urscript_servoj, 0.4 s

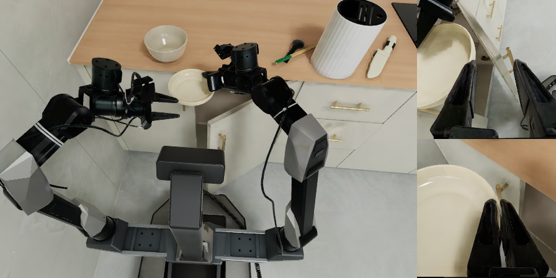R joints 34 114 -120 31 12 5, 397 -14 266, 59 69 -41, 69 -70 -19, 8. L joints -33 89 -95 35 -36 37, 229 61 301, 27 -88 -39, -94 -16 -31, 37. Camera -172 -39 797, 53 1 -85, 5 -100 2
servoj([0.5932, 1.9947, -2.0861, 0.5403, 0.2097, 0.0816]) # right
rq_move(237) # right
servoj([-0.5686, 1.5480, -1.6593, 0.6045, -0.6270, 0.6372]) # left
rq_move(166) # left

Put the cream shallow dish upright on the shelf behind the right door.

servoj([0.6092, 1.9942, -2.0873, 0.5522, 0.2209, 0.0650]) # right
rq_move(255) # right
servoj([-0.5638, 1.5978, -1.6744, 0.5722, -0.6516, 0.6600]) # left
rq_move(165) # left
